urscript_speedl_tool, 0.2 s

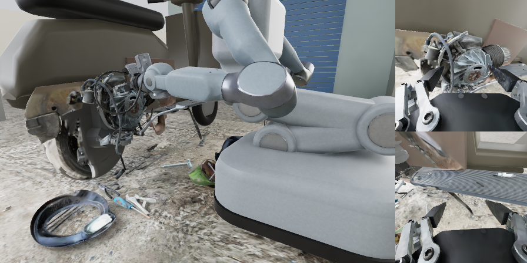R 66 181 1551, -80 58 14, 19 2 98, 93. L -297 79 962, -62 17 76, 74 -20 65, 101. Camera 551, 0 26 96, 100 1 0

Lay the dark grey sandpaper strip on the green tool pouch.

speedl(in_tool([0.018, 0.024, 0.040, -0.47, 0.02, 0.30]), a=5) # right
rq_move(123) # right
speedl(in_tool([0.000, 0.000, 0.000, 0.00, 0.00, 0.00]), a=5) # left
rq_move(0) # left
